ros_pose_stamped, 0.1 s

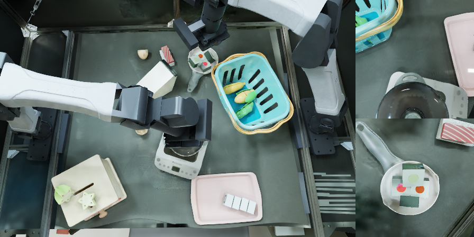R 283 -124 137, 3 7 -100, 85 52 6, 46. L -45 -14 135, -5 -58 -81, -100 10 0, 50. Camera -184 0 768, 28 1 -96, -2 -100 -1
right_pose: {position: {x: 0.2830, y: -0.1245, z: 0.1369}, orientation: {x: -0.489, y: -0.871, z: -0.037, w: 0.003}}
right_gripper: {position: 0.0463}
left_pose: {position: {x: -0.0454, y: -0.0136, z: 0.1355}, orientation: {x: 0.640, y: -0.705, z: 0.207, w: 0.226}}
left_gripper: {position: 0.0503}

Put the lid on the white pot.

right_pose: {position: {x: 0.2829, y: -0.1245, z: 0.1372}, orientation: {x: -0.489, y: -0.871, z: -0.037, w: 0.003}}
right_gripper: {position: 0.0470}
left_pose: {position: {x: -0.0423, y: 0.0203, z: 0.1777}, orientation: {x: 0.640, y: -0.704, z: 0.207, w: 0.227}}
left_gripper: {position: 0.0497}
